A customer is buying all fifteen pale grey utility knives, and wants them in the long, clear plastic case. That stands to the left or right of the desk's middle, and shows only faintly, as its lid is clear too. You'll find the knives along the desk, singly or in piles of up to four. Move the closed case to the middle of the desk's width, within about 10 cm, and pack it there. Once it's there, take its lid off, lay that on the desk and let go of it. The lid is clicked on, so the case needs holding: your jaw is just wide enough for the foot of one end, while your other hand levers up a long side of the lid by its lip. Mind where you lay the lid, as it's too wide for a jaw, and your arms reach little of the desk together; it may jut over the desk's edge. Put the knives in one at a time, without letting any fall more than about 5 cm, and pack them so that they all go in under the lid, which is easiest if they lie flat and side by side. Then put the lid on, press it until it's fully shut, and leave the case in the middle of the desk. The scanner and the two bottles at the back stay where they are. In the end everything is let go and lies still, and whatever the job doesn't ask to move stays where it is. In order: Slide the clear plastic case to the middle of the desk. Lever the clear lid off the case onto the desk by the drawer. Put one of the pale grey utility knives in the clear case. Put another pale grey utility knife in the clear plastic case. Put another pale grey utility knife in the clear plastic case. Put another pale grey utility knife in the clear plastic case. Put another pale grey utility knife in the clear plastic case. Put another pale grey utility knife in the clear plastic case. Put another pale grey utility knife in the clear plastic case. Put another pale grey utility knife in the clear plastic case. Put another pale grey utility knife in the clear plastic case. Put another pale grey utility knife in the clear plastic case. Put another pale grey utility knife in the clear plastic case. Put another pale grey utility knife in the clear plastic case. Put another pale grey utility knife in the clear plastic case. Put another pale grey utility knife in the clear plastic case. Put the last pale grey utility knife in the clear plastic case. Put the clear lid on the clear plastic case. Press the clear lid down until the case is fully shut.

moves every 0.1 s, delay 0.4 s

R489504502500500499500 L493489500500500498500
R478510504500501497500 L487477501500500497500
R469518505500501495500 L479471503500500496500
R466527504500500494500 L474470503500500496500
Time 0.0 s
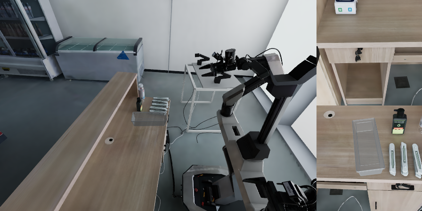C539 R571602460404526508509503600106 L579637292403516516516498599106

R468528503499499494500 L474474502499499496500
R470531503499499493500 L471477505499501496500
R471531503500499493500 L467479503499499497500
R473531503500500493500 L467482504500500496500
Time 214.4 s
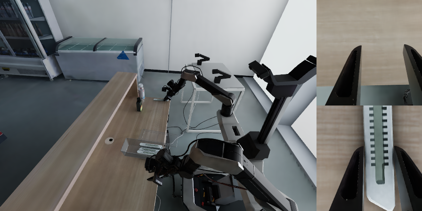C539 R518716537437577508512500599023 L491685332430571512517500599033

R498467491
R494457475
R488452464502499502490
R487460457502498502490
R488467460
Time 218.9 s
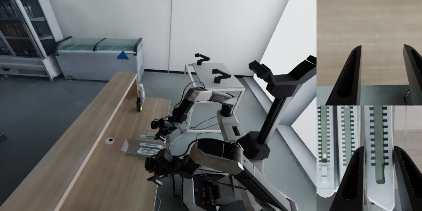C539 R498693398438578510516499599023 L491685332430571512517500599033

R499507489
R499506491
R499505491500501500490
R500504491
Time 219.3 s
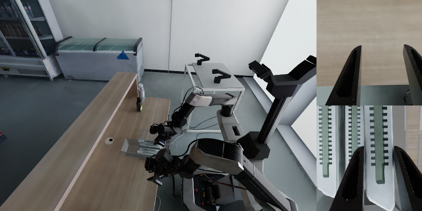C539 R497694389438578510515499599023 L491685332430571512517500599033

R500504491
R500504492
R500502495
R500501497
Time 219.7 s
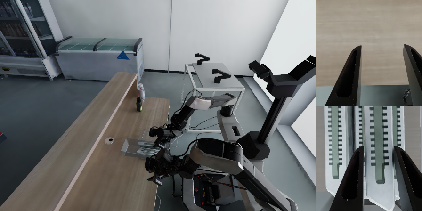C539 R497696386439578510516499599023 L491685332430571512517500599033

hold
hold
R500498499
R500498499
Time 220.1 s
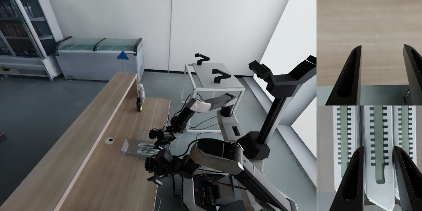C539 R496698384439578510516499599023 L491685332430571512517500599033

hold
R498504500499500501490
R497510500498501502490
R498514501
R500517503
R501512503500500499514
R500507502500500499505
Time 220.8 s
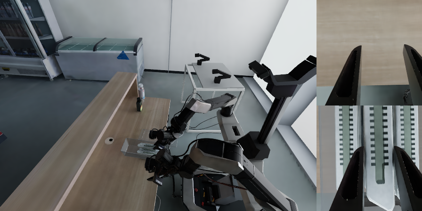C539 R496698383438577510516500599023 L491685332430571512517500599033

R499503502
R499502502
R500502503
R500502503
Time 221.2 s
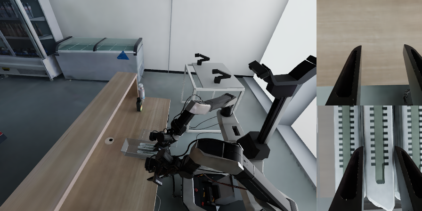C539 R496702383437577510516501599026 L491685332430571512517500599033

R500501503
R500486504
R502471504
R500470502
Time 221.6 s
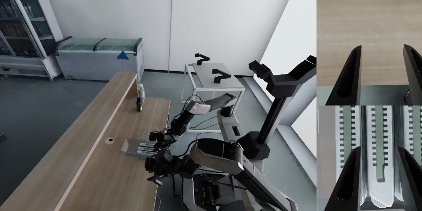C539 R496702382437577509516501599027 L491685332430571512517500599033

R501472507499500503500
R507481515500499502500
R515486525501498501500 L503498512500502500500
R516487530500499502500 L507495524500504500500
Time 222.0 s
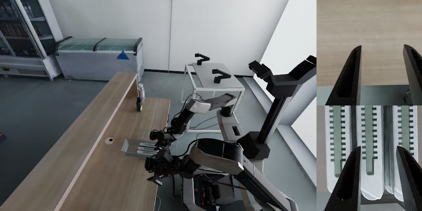C539 R497699384439579510516499599027 L491685332430571512517500599033

R515484531499499503500 L510493534500505500489
R515484530500499503500 L511492538501506500489
R514486527 L509491534501506500493
R515487528500499502500 L509491533500506501491
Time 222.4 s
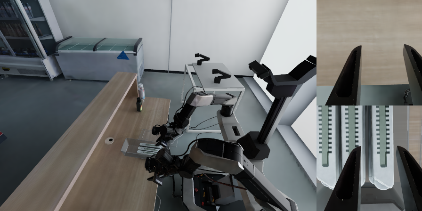C539 R501695390437577509514500599027 L491685334430571512517500598033

R517488530500498503500 L510491535500505501492
R517489532500499503500 L510492535500505500500
R518488532500499503500 L510493535501506500493
R517488532500498503500 L509493533501506500493
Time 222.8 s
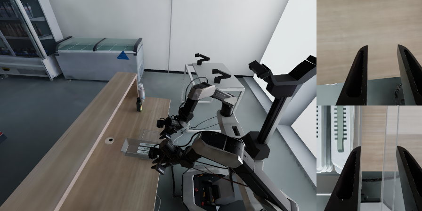C539 R507692401435576508513500599027 L495683347432571518525500597021

R517489530 L510495531500505500500
R510491521 L507496521500503500500
R508492516500500502500 L505497518500503500492
R508493514 L505498516500503500492
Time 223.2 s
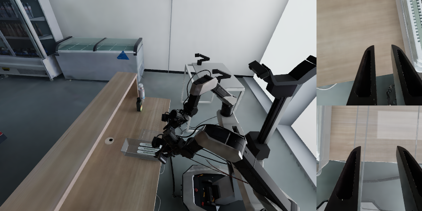C539 R513689412432573506510500600027 L499680360433571523532500595011

R509495515500499501500 L504498515
R507495513 L505498514500502500500
R505495511 L504498512
R504496509 L503499509500501500500
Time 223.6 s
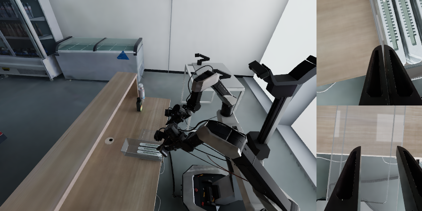C539 R518687420431572506509501600027 L501678368434571526537500593000

R503496507 L503499509
R504496507500499502500 L502499508500502500500
R504496507 L502499508
R504497507 L502499507
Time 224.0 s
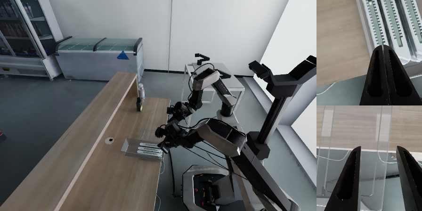C539 R520686424431572505508501600027 L503677373435570528539500592000

R501497504 L502500505
R500497501 L502501503
hold
hold
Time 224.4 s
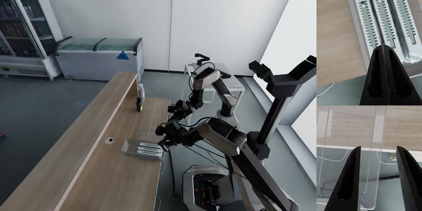C539 R522686426430571504507501600027 L503676375435570529540500592000

hold
hold
hold
hold
hold
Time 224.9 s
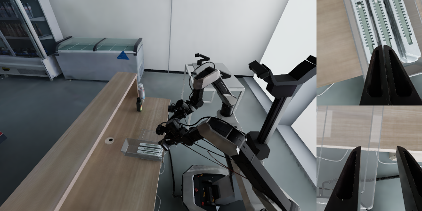C539 R522685427430571505507501600027 L504676376435570529541500591000

hold
R498503501503492499500
R495506501505484499500
R493508505505483499500
R493510506506484499500
R494511506506483499500
R494510505505483500500
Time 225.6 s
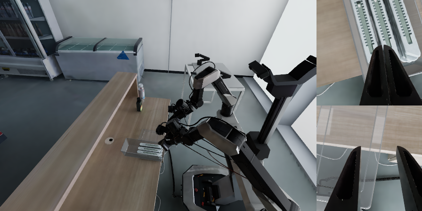C539 R521685426429571500498498600027 L504677376435570529541500591000

R493509507505483501500
R494510506505483502500
R495510507505484503500
R496511506505483504500
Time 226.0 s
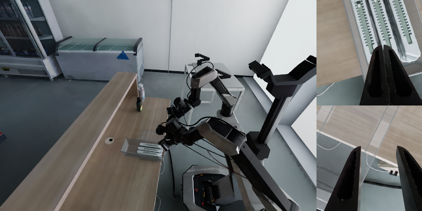C539 R519687427432572487471490595027 L504677376435570529541500591000

R496511506505483504500
R497511507505484504500
R497511507505484506500
R498511506504484507500
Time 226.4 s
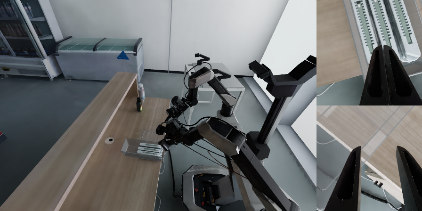C539 R518689427434570474447481583027 L504677376435570529541500591000

R499513506504485507500
R500514507505485507500
R500514507505485508500
R500513506504485508500
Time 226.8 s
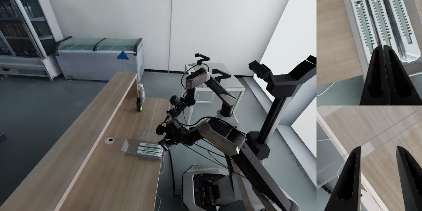C539 R517692428436566461430470565027 L504677376435570529541500591000

R501514506503485509500
R502514506503486510500
R503516507504487510500
R504517506504486510500
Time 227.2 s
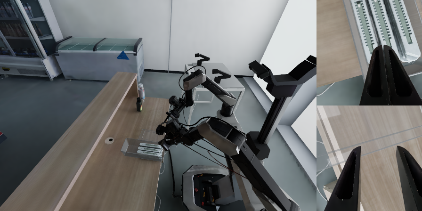C539 R517695429438561450421456544027 L504677376435570529541500591000

R504516505503487511500
R504516506503488511500
R506518505503487512500
R506517505503488513500
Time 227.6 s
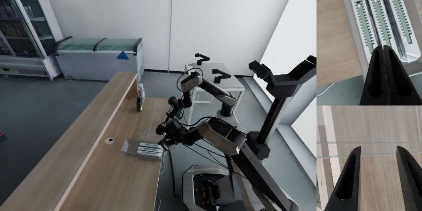C539 R518698430441554440422441523027 L504677376435570529541500591000

R507518506503489513500
R509518505503489513500
R509518505502489513500
R509518505502489513500
